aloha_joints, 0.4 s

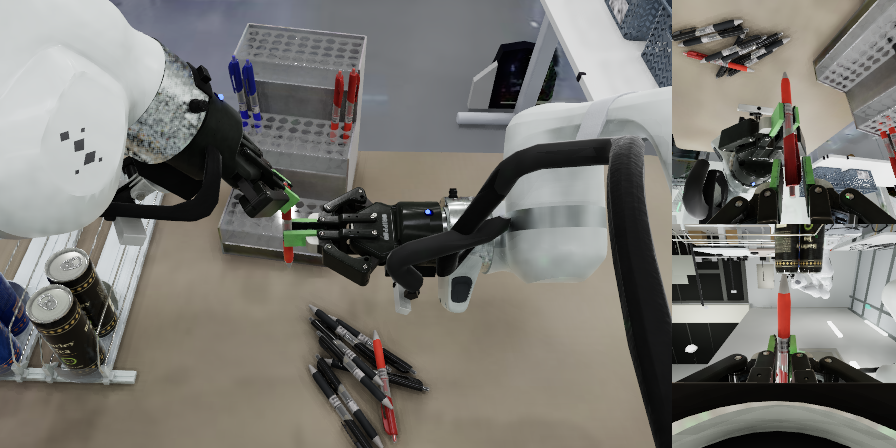R joints 26 8 0 -135 110 105 36, 428 41 206, -1 100 0, -100 -1 0, 10. L joints -18 -22 -17 -137 -35 144 -127, 429 50 271, 24 -52 -82, 90 43 -1, 20. Camera 8 5 719, 65 -2 -76, 0 -100 2
[-0.320, -0.376, -0.293, -2.387, -0.617, 2.505, -2.215, 0.23, 0.448, 0.138, -0.004, -2.352, 1.915, 1.825, 0.624, 0.11]

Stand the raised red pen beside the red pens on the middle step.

[-0.319, -0.378, -0.296, -2.384, -0.615, 2.508, -2.221, 0.00, 0.447, 0.126, -0.002, -2.360, 1.921, 1.830, 0.629, 0.28]
